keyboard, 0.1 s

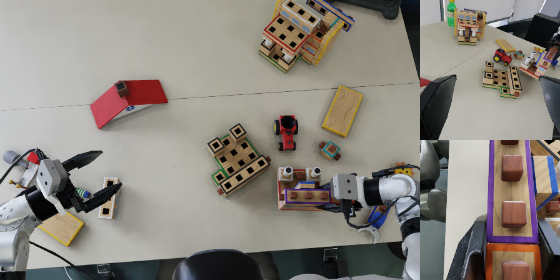R 238 849 147, -74 67 0, 2 2 100, 31. L -190 705 174, 83 16 54, 56 -19 -80, 75. Camera 950, 0 95 31, 100 0 0

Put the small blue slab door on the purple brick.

R> a1 r13 s1 k2 e2 j1 x14 L> a2 f2 q2 l1 x1
